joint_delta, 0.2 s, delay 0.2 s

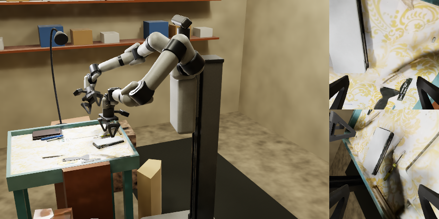R joints -32 63 -33 -75 32 33 -88, 450 -341 146, -10 76 -64, 61 -46 -64, 87. L joints -49 17 -79 -100 -43 8 -78, 391 -90 98, 4 1 -100, -34 94 0, 88. Torso joints 652. Base. Camera 508 1544 812, -23 -91 -34, -97 24 0

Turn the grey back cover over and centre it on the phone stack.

R500500500500500500500501 L483524493484512499508500 B500500500
